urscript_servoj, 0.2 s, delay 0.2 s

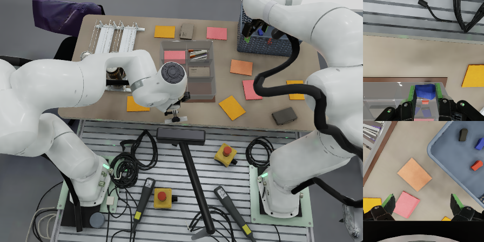R joints 17 -2 -1 -115 0 116 -22, 530 -268 191, 0 0 -100, 63 -78 0, 88. L joints -40 -17 -19 -151 13 139 103, 255 58 79, 23 2 -97, -17 98 -2, 34. Camera -281 -1 1082, 41 2 -91, 6 -100 1
servoj([0.2953, -0.0302, -0.0254, -2.0148, 0.0041, 2.0176, -0.3868]) # right
rq_move(0) # right
servoj([-0.7049, -0.2925, -0.3241, -2.6320, 0.2276, 2.4220, 1.7916]) # left
rq_move(157) # left

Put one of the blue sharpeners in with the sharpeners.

servoj([-0.6721, -0.0959, -0.1662, -2.3577, 0.0890, 2.2781, 2.0805]) # left
rq_move(248) # left
